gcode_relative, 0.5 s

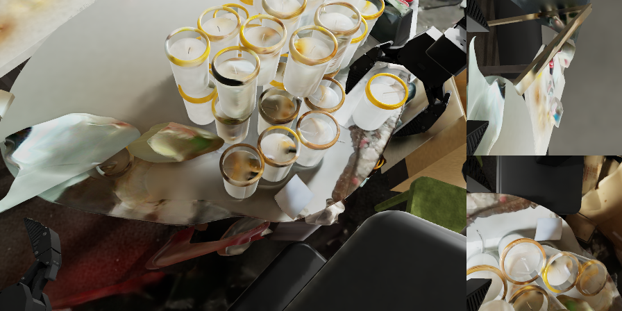R 210 -356 147, 11 45 -89, 99 1 13, 107. L 479 237 173, 95 -15 -27, -16 -99 -1, 108. Camera 159 35 686, 29 -28 -92, -70 -72 0

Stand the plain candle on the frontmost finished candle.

T1 G91 G1 X-2.8 Y-29.2 Z-2.5 A6.2 B-0.3 C-12.4 S107.1
